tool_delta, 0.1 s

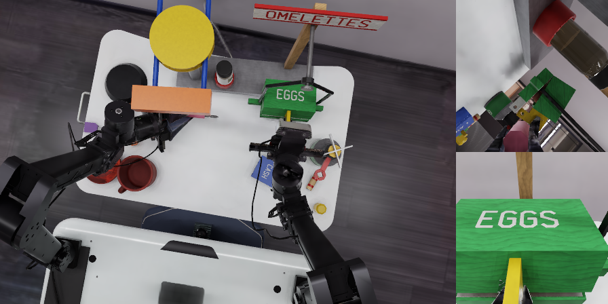R 138 872 114, 9 42 90, 99 1 -10, 8. L -103 897 138, 86 41 32, 7 -70 71, 15. Camera 999, 0 100 5, 100 0 0

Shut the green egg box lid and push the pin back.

R481502502499493498496 L500500500500500500485
